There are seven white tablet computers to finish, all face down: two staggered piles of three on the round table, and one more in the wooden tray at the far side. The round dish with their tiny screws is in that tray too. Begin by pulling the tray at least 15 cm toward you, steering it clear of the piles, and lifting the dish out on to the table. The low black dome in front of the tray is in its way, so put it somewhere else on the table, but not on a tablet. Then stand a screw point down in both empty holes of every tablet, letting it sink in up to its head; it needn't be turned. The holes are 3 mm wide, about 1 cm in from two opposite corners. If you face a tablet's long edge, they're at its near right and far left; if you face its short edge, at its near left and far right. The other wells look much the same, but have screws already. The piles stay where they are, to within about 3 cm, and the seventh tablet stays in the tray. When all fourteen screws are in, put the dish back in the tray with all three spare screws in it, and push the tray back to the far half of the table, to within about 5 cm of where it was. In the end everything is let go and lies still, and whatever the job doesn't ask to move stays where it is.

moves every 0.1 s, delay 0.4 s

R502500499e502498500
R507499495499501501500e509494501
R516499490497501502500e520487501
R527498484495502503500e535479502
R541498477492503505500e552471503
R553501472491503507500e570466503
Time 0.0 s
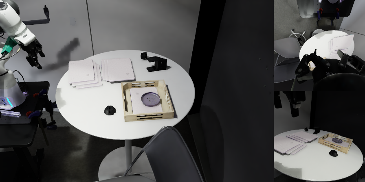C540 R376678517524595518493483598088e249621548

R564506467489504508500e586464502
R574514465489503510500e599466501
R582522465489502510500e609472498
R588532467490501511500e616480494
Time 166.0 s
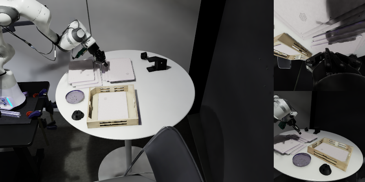C540 R450731594556580481528504596002e332617553

R538495534494511491498
R539495535494512490498
R537494532494511491498
R537495534494512491498
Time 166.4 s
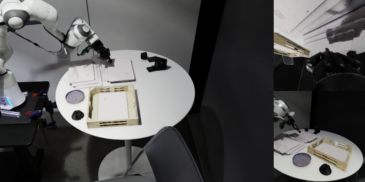C540 R457731604561574472537504593002e341623558

R538495535493512491498
R536494532494511491498
R535495532494511492498
R533495529494511493498
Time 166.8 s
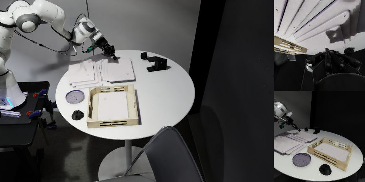C540 R465732615565567464545505589002e349631565

R531494525494511493498
R527494521495510494498
R523495517495509496498
R520495513496508497498
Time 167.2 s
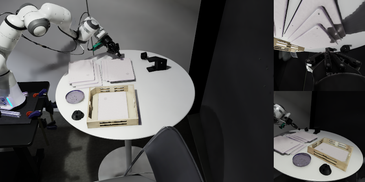C540 R472732625567560455552506585002e355641575

R517493509496507498498
R515492506496506498498
R513492504496505499498
R510491502496504500498
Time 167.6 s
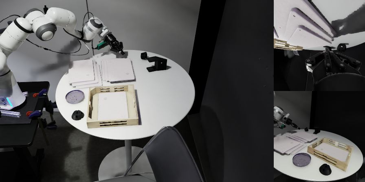C540 R478733633567554449558505582002e359652584

R507493500496504501498
R506494498496504501498
R504494497496503502498
R503494496496503502498
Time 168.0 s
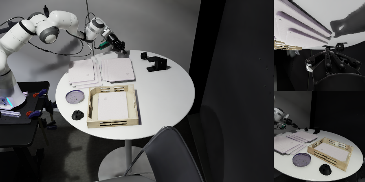C540 R481734636567551447560503580002e360659588

R503492495496503502498
R502490495496503502498
R502489495496502502498
R502489495497502502498
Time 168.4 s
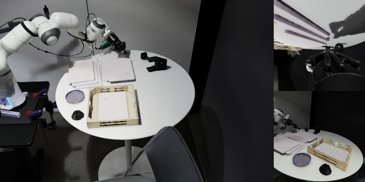C540 R482735637567550446561504579002e360663590

R501488495497502502498
R501490496497502501498
R500495498
hold
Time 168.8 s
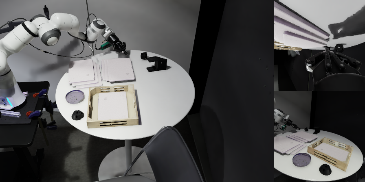C540 R482736637567550445562504579002e360664591

R499503500
R499503500
R499502499
hold
